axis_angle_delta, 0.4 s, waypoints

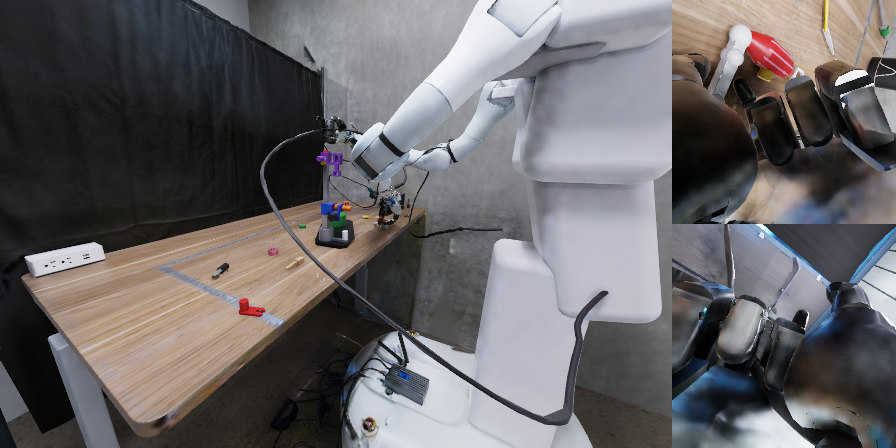R 576 -36 440, -46 88 14, -88 -47 5, 28, tips -23 -142 244, -21 -180 244, -5 -143 145, 21 -137 143, 37 -147 131. L 399 -194 15, 53 -12 -84, -23 -97 0, 26, tips -43 148 230, -42 184 228, -20 155 132, 0 156 130, 15 166 116. Camera 20 779 294, 52 -82 -26, -84 -54 0

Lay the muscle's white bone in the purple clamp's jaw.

right position: 0.0 0.0 0.0; rotation: -0.92 -0.09 -0.38 0.1; gripper: 3.0; thumb: 0.0 0.0 0.0; index: 0.0 0.0 0.0; middle: 0.0 0.0 0.0; ring: 0.0 0.0 0.0; little: 0.0 0.0 0.0
left position: 0.0 0.0 -0.4; gripper: 1.7; thumb: 0.2 0.4 -0.2; index: 0.1 -0.3 -0.1; ring: 0.0 0.0 0.0
